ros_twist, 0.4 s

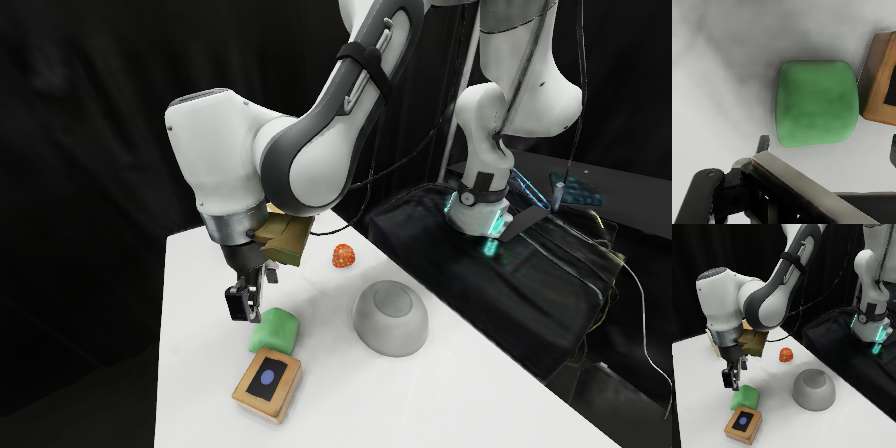R 648 -16 111, 3 3 -100, 60 80 4, 87. Camera 660 289 469, -41 -72 -56, -85 52 -3

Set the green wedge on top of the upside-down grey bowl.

twist: {linear: {x: 0.008, y: 0.006, z: -0.080}, angular: {x: 0.00, y: 0.00, z: 0.00}}
gripper: {position: 0.087}
